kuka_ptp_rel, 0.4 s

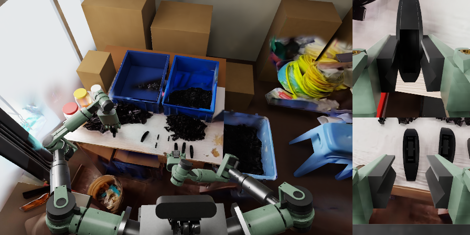R joints 152 -110 -136 -96 -5 124 64, 401 7 50, 71 -1 -71, -1 -100 1, 30. L joints 20 57 -37 -77 -74 103 -53, 564 390 51, 0 0 -100, 5 -100 0, 18. Camera -117 36 1188, 56 -3 -83, -2 -100 1

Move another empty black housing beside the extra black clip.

R: PTP_REL {A1 -0.20, A2 -0.32, A3 0.45, A4 -0.02, A5 -0.73, A6 0.02, A7 -0.76}
R: GRIP(31.7)
L: PTP_REL {A1 -0.42, A2 0.20, A3 0.22, A4 0.46, A5 -0.16, A6 0.45, A7 0.35}
L: GRIP(13.8)
